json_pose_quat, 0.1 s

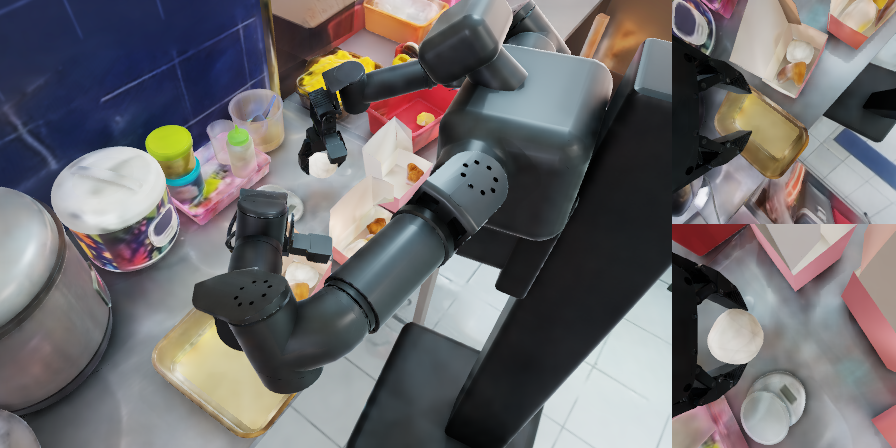R 464 -218 67, 8 -7 -99, 66 75 0, 88. L 327 306 207, 12 15 -98, -48 87 7, 67. Camera -77 706 1132, 30 -55 -78, -88 -47 0
{"right": {"position": [0.464, -0.218, 0.067], "rotation": [0.051, 0.355, 0.933, -0.020], "gripper": 0.088}, "left": {"position": [0.327, 0.306, 0.207], "rotation": [0.079, -0.246, 0.964, 0.056], "gripper": 0.067}}

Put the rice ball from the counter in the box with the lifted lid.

{"right": {"position": [0.466, -0.218, 0.069], "rotation": [0.052, 0.356, 0.933, -0.019], "gripper": 0.083}}
